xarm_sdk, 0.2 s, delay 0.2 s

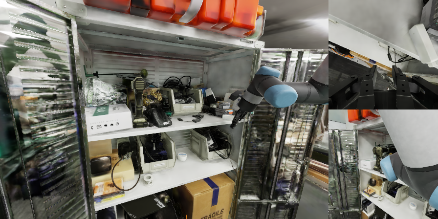R 615 -204 322, 44 -4 -90, 30 -94 19, 29. Camera 183 437 527, 87 -45 -20, -45 -89 2
arm.set_servo_cartesian([615.3, -204.1, 321.5, 167.9, -23.5, 22.5])
arm.set_gripper_position(286)

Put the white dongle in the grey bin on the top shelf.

arm.set_servo_cartesian([637.6, -250.1, 395.7, 165.0, -12.5, 37.5])
